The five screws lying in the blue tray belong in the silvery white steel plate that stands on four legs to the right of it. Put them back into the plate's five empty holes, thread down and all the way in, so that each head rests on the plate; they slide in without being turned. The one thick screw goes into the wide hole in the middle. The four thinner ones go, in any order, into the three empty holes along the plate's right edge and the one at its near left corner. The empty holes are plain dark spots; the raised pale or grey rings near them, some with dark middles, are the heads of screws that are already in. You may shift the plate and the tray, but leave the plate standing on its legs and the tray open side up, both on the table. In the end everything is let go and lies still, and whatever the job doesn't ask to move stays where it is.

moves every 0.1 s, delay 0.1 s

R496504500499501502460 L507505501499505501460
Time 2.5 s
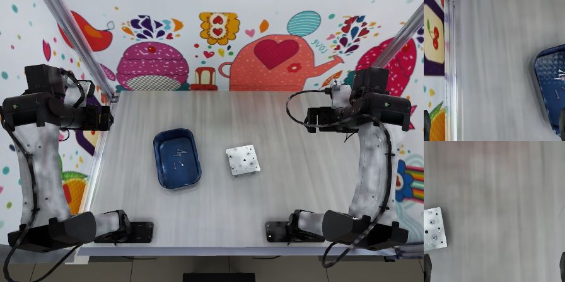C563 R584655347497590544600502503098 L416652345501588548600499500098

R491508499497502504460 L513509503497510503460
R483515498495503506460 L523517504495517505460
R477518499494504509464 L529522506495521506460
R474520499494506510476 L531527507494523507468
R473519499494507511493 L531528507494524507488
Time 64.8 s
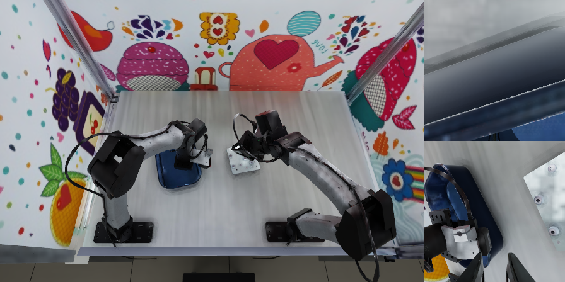C563 R521692341440576525572565474019 L477727338498600495494495400003

R475494495500500506500 L504453511506479499498
R475496495500500506500 L506459512508459498498
R475498496500501505500 L506468513510442498498
R475501496499501505500 L504476509508428499498
R475503498499501505500 L503479508507421500498
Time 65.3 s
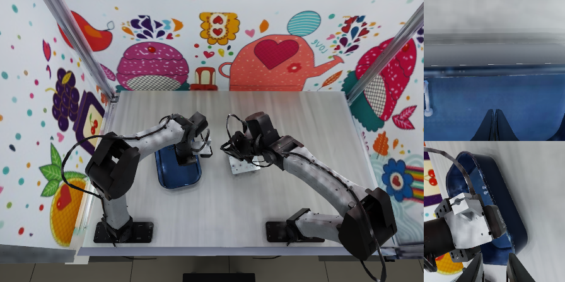C563 R511688340433570526566572478019 L477719339497600494536496407003

R476506499498501504500 L503479508507418500498
R475509498498501504500 L504479508507416500498
R475509499498501504500 L504479508507415499498
R475510499498501503500 L504479508507415499498
R476512500498501503500 L504479508507415499498
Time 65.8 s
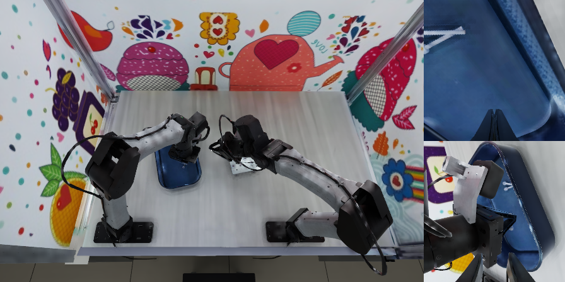C563 R501688340428563528560577480019 L477719339497600494598502479003

R475513501498501504500 L504479508507415499498
R476515501498501504500 L504479508507414499498
R477516501498500503500 L504479508507414499498
R478517501 L505471508502437492498
R478518502 L506462508499461483498
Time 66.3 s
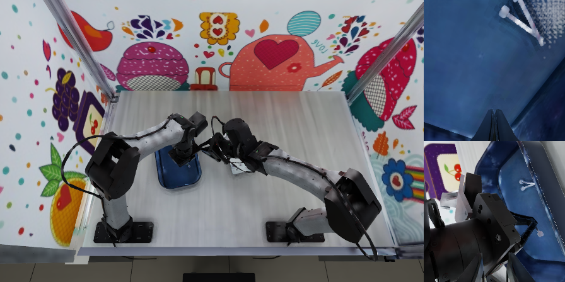C563 R492690341423558528554582480019 L477719339497600494569506572003

R480515503 L506455509498480477498
R482509505 L508453508498491476498
R484503506 L509457506498497478498
R485497506 L510466504501500483498
R486495506 L508472506502502483498
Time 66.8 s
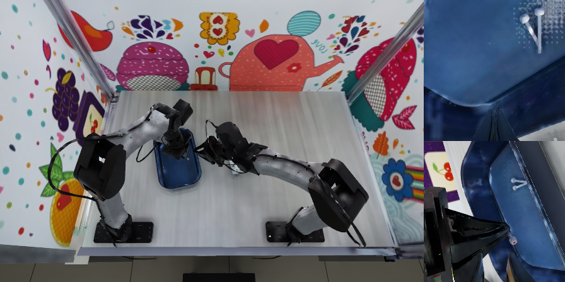C563 R488698341425561526556580477019 L476711342518597486546504589003

R487494505502500502500 L506474508502503484498
R487495505502500502500 L502475510502502484498
R487495505 L503476510502503484498
R487495505 L504479507502503487498
R488495505 L504482507500497491498
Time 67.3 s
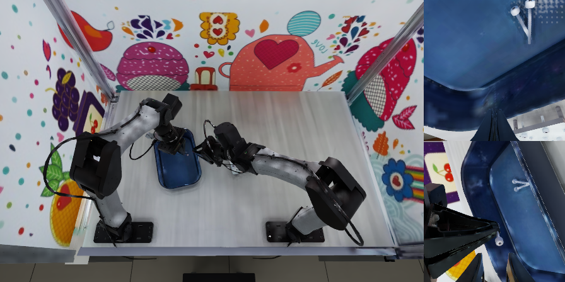C563 R487698342425560527556580477019 L475708344534593483545500590003

R489494504502499502500 L503485508498490496498
R489494504 L502487507498490498498
R489494504 L502489506499493499498
R489494504 L503490504500496498498
R492495503 L503490504
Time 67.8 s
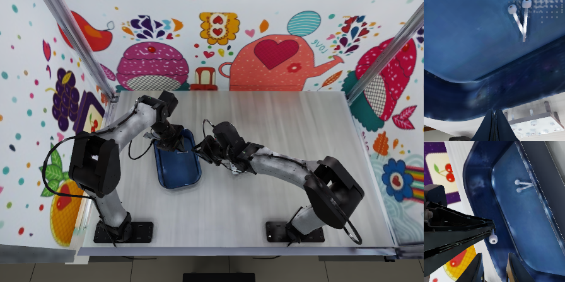C563 R485697342425560527555580478019 L475706346538591483538502593003

R496498501 L503490503
R498499501 L503490503
L502491503
L502493502
L501495501
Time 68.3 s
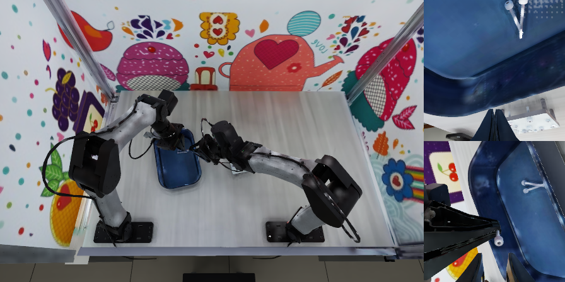C563 R484697343424559527555581479019 L475705346539590484536501593003

L500496500
L500496500
L500496500
L500496500
L500497500
L500497500
L500497500
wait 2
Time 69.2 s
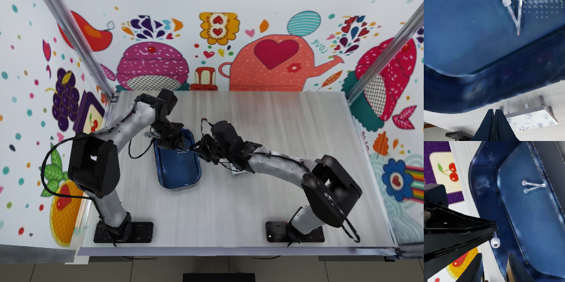C563 R484697343424559527555581479019 L476704347540590484536500593003

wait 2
R497503501
R494506502501500501500
R493508501
R495509500
R496509499500499500500
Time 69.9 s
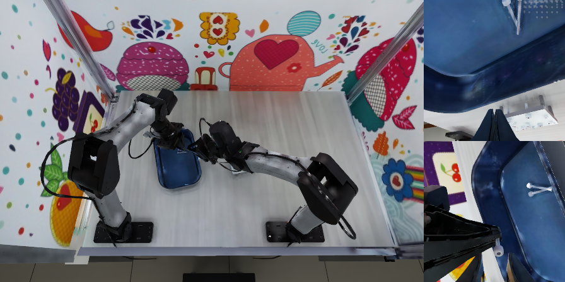C563 R482698344423557528554582480019 L476704347540590484536500593003

R495508500
R496507499
R497507498
R497505499500499501500
R498502500
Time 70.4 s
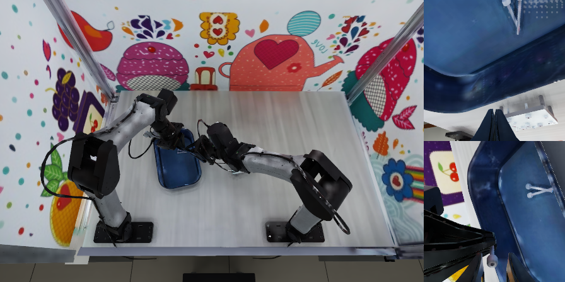C563 R480700344422557528553582481019 L476704347540590484536500593003

R500503499
R501504498
R501504498
R501504498
R501503498
R501503498
R501503498
R501503498
R501503498
R501503498
R501502498
R501502498
R501502498
R501502499
R501502498
R501502498
R501502498
hold
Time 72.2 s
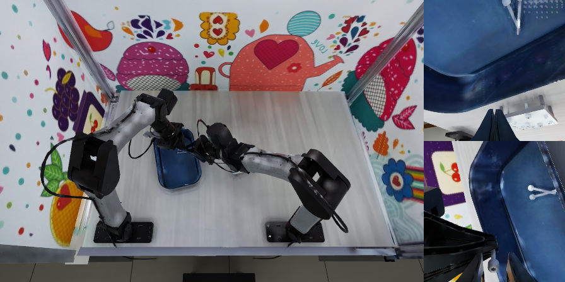C563 R479701345422556528553583481020 L476704347540590484536500593003

hold
hold
R500500500500500500481
R500500500500500500481
R501501500500500499495
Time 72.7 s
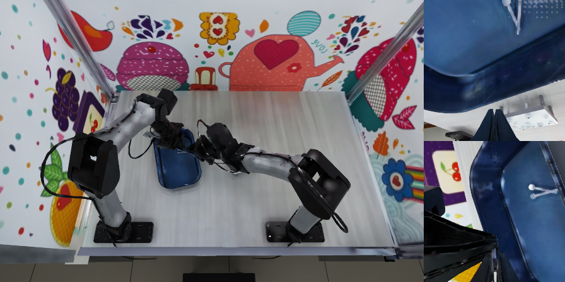C563 R479700344422555528552583482006 L476704347540590484536500593003

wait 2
L500500500500500500514
L500500500500500500512
L500500500500500500508
R499498501
R499498501
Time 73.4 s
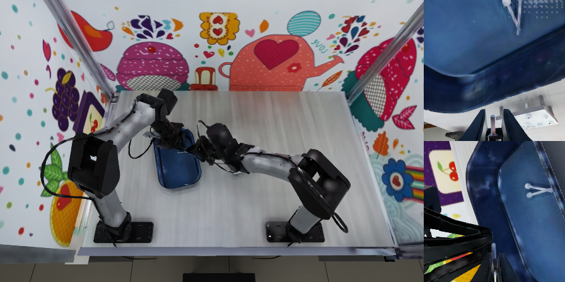C563 R480701344422557527553582481006 L475704347540590484536500593014

R499498501
R511496502500500499496 L497497502
R523493502500500498496 L494493503
R536491504499500496496 L491490507501500503500
R542485509500500496496 L490489511503500505500
R541484511501500496496 L489491513504500507500
R541489510501498495496 L486496514504500508500
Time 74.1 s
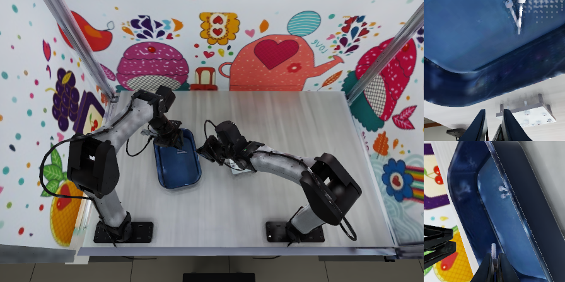C563 R491702344428565525560576476006 L474700347538591484535502594014

R541492509500498495496 L484499516504500509500
R540492510501497496496 L484502516503500510500
R538491511502497496496 L485508517502500510500
R538491512502497496496 L485515517501500511500
R536490514503497496496 L485520516500499511500
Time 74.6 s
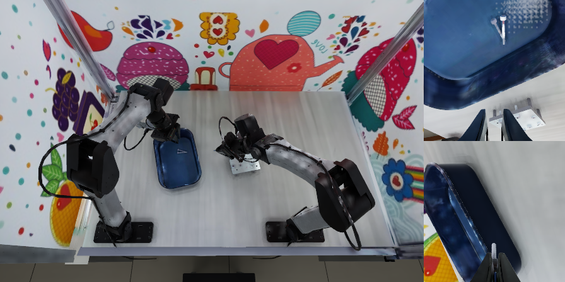C563 R509705346437575521569566470006 L470696352531594490534498594014

R536488517504497496496 L487523514500499511500
R535486519505496496496 L488524514501499511500
R534487519505496497496 L489524514501499511500
R534492519504496496496 L491527512501499511500
R534496518503497495496 L492528510500499511500
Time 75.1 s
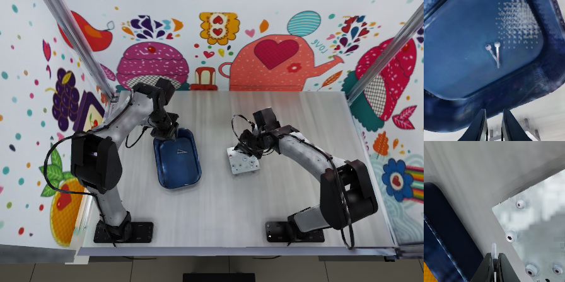C563 R526707349446582517575557466006 L467701356522597493534499594014

R532500518503497495496 L493529506499498511500
R522500515503497497496 L494527502498499510500
R519502514503497496496 L496527499497499510500
R517503513502498496496 L496526499498499510500
R518504514501499495496 L496527498498499509500
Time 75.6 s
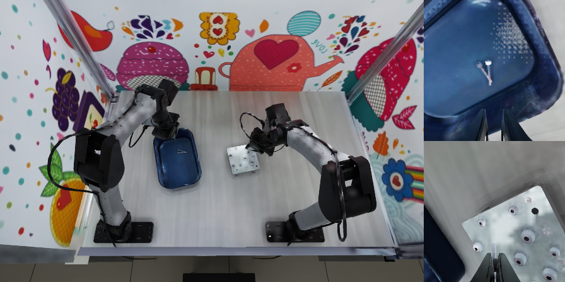C563 R537709352451586514580551468006 L466704359515599498532497595014

R516503513501500495496 L496526497497499509500
R514501513502500496496 L495524497497499508500
R511499511503500497496 L496522498497500507500
R509500510502501498496 L496522498497500508500
R508502510 L497522498497500509500
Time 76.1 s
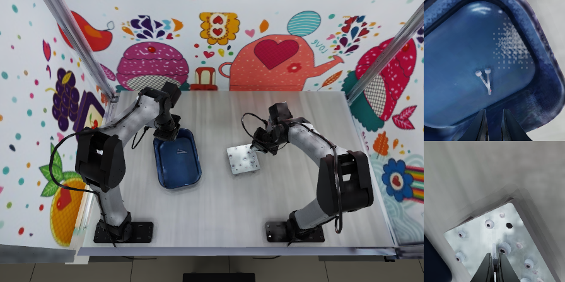C563 R541712353455589513583546468006 L465706359510600500531497595014

R508504509 L497522498498499509500
R508505509 L497522498498499509500
R506504509 L496520498498499509500
R506503506 L496520497497499507500
R505503504 L496519497497500506500
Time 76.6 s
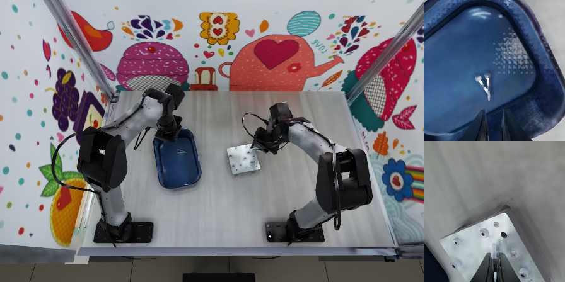C563 R542714354456589513583546468006 L465708359505600501531497595014

R505501504 L496519497497500505500
R505501504 L497519497497500505500
R505502504 L497518497497500505500
R504501503 L498515497497500504500
R503501501 L498508499498500502500
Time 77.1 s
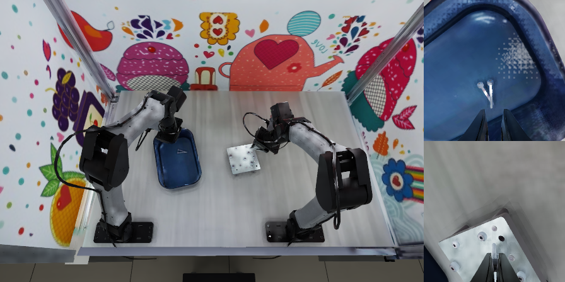C563 R543714355456589514583546468006 L465711358501600500530500595014

L499503500
hold
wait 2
R501501502501500499496 L501512499
R503501503502500498496 L502520498
R503501503 L501522495499499501500
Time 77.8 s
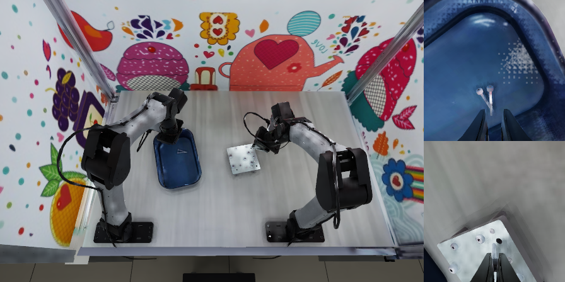C563 R543714356456589515583546468006 L465714359500600500530500595014

R502502501 L501519495
R501502500 L501515497
R501503499 L500513498
R501503498 L500512498
R500503499499500499496 L500509498
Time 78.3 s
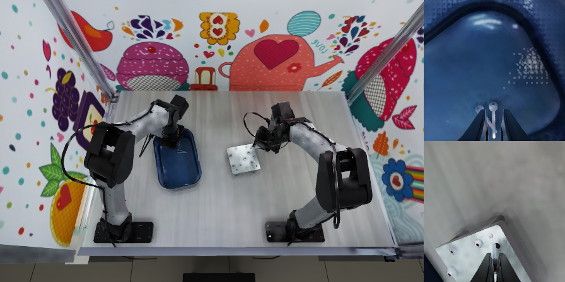C563 R544714356458589516583545469006 L465722358499600500529501596014

R500503499 L500508498
R500503499498500499496 L500508498
R500504499 L500509499
R500503499 L500507499
R501504498 L500504498
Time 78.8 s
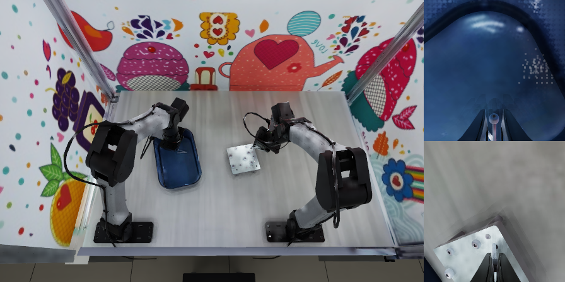C563 R544715356458589516584545468006 L465725358499600500529501596014

R501505498 L501501499
R501505498
R501505498
R501505498
R501505498
R501505498
R500504498
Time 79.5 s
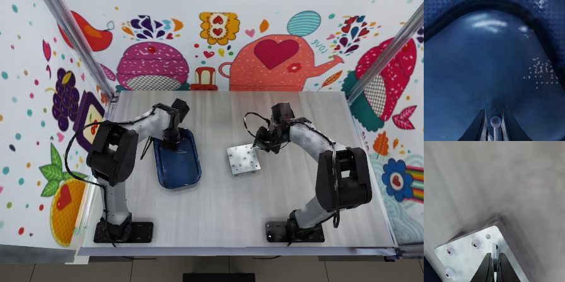C563 R544715356458589516583545468006 L465726357499600499529501596014

R500504498
R500504498
R499504496497500500496
R498504494496500501496
R498504494496500500495
R499504495496500500496
R499504495496500500495
R498504496497500500496
R499503496
R499501497
R499501498
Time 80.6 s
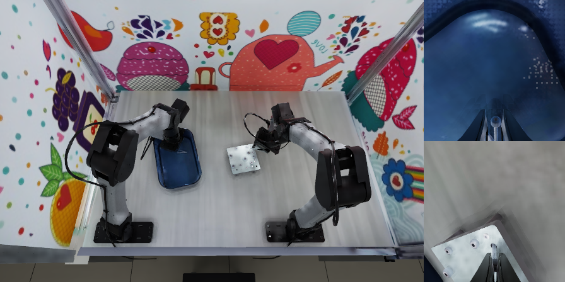C563 R544716355457589514583545468006 L465726357499600499529501596014

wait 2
R501502500498500496495 L499502500
R502503500497500493495 L498504500499500501500
R501503502496500488495 L498505500
R500504503496500483496 L498505501
R500505503496500479495 L502502501499500499500
R499505503496500478495 L505500500499500496500
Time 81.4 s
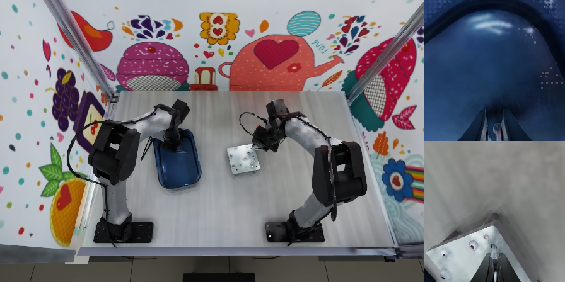C563 R544716356466594508587535466006 L464728357498600497529503596014

R498506503496500477495 L507499500499500495500
R498506503496501478495 L509498500499500494500
R497506504497501481495 L508498500499500494500
R497505504498501484496 L507499501500500495500
R496503506500501490495 L506501501499500496500
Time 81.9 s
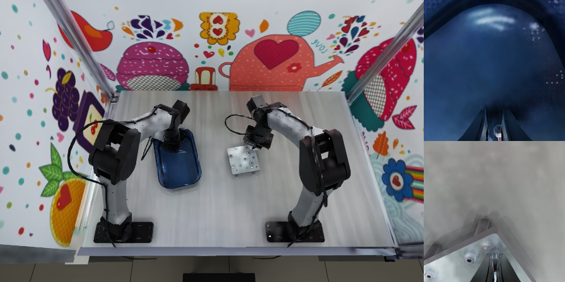C563 R542719355493600498594506465006 L465728356500600496529504596014

R496503508503501495495 L506503501499500496500
R496503507503501498495 L506503501499500497500
R496503506 L505503501499500497500
R496503506 L505503501499500497500
R496503506 L505503501499500497486
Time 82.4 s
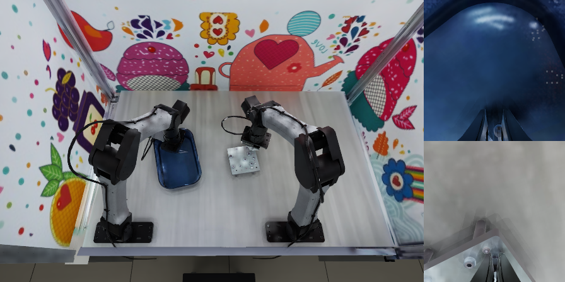C563 R542719355499600496594499465006 L465728356500600496529504596014

R497503506 L505503501499500497486
R497503506 L505503499499500497500
R496503506 L504503499498500497500
R496503506 L504503499498500497500
R496503506 L503503499
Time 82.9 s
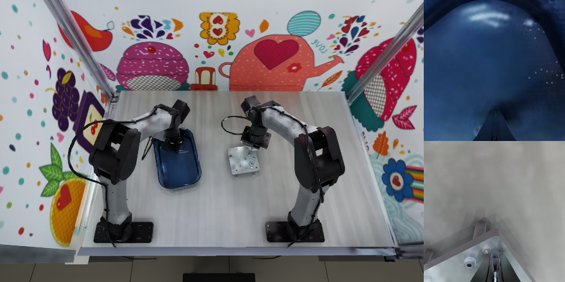C563 R542719355499600496594499465006 L466728357501600497529503596000

R497503506 L502503498
R497503506 L502503498
R496503506 L502503498
R496503506 L502503498
R497503506 L502503498
R497503506 L502503498
R497503506 L502503498
R497503506 L502503498
R497503506 L502501498499493498500
R496503506 L502499497499487498500
R497503506 L503499497498482499500
R497503506 L504499495498480499500
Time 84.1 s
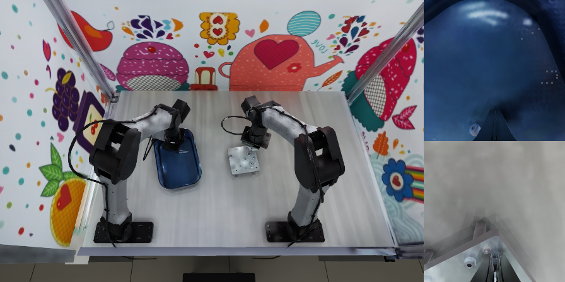C563 R542719355499600496594499465006 L466728358501600497524502597000

R496503506 L504500496498485499500
R497503506 L503500496498490499500
R497503506 L503500496499495499527
R497503506 L502500496499497499527
R497503506 L502500496499498499517
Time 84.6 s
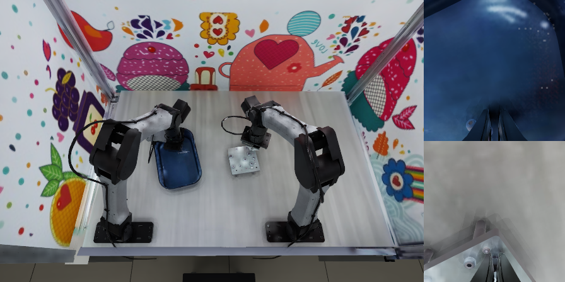C563 R542719355499600496594499465006 L467728358502600497510502599018

R497503506 L502500495
R496503506 L502500496
R496503506 L501500496
R497503506 L501500496
R497503506 L501500496
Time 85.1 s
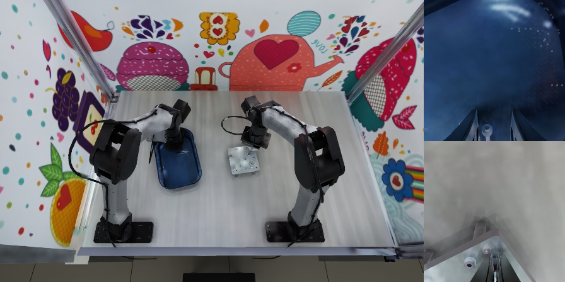C563 R542719355499600496594499465006 L467728358502600497509502600027

R497503506 L501500496
R496503506 L501500496
R497503506 L501500496
R497503506 L501500496
R497503506 L501500497
R496503506 L501500496
R497503506 L501498497
R497503506 L500497497499499498500
R497503506 L502497496
R496503506 L503498494498499499500
R497503506 L503498494
R497503506 L503498494
R497503506 L502498495
R497503506 L502498495
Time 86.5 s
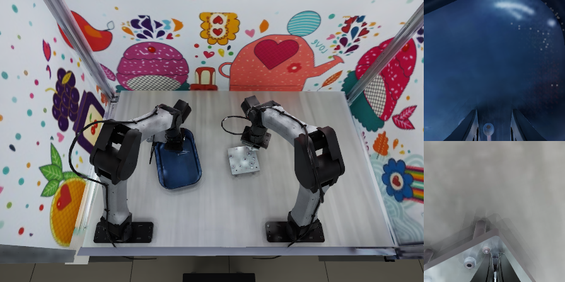C563 R542719355499600496594499465006 L467728357502600497507503600027

R497503506 L502498496
R496503506 L502498495
R496503506 L502498496
R497503506 L502498496
R497503506 L502498497
R497503506 L501498497
R496503506 L501495497500501498493
R496503506 L501491498501501498493
R497503506 L501490497501501498495
R497503506 L501490498
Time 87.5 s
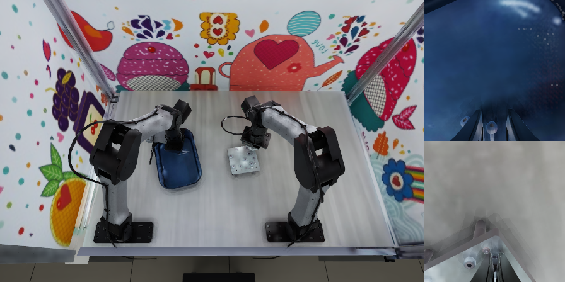C563 R542719355499600496594499465006 L467728356502600496507503600020

R497503506 L501494499
R497503506 L501497501501501500500
R497503506 L500498501
R497503506 L500499502
R497503506 L500500502
R497503506
R497503506
R497503506
R496503506
R497503506
R497503506
R497503505
R497503506
R497503505 L502500500500501501505
R497503506 L506499500501501501505
